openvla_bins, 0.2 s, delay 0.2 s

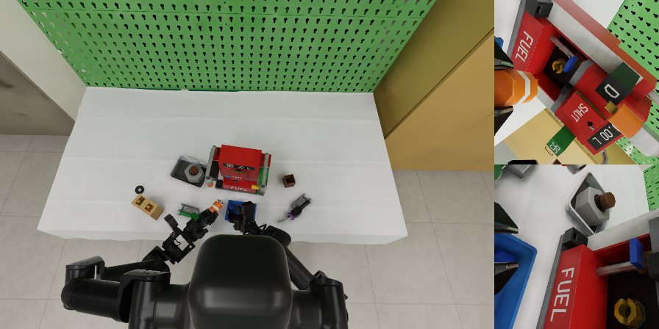R -64 213 1186, -44 -39 81, 90 -19 40, 28. L -151 210 1088, 67 -63 39, 59 13 -80, 38. Camera 1249, 2 -42 -91

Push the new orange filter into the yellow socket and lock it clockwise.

136 130 117 133 128 126 67 146 120 141 125 124 110 0
